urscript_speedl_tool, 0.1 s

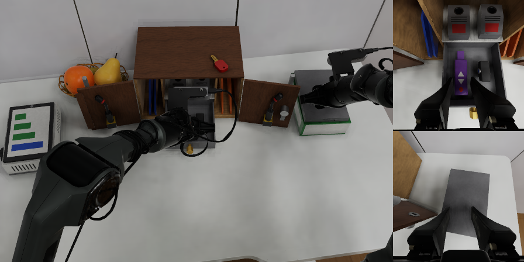R 310 779 631, -13 84 53, 98 2 21, 45. L -40 824 569, -1 83 55, 100 0 1, 38. Camera 869, 0 83 56, 100 0 0

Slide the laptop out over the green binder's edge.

speedl(in_tool([0.111, 0.045, 0.055, -0.23, -0.26, 0.33]), a=5) # right
rq_move(140) # right
speedl(in_tool([0.052, -0.111, -0.099, 0.12, -0.07, -0.06]), a=5) # left
rq_move(160) # left
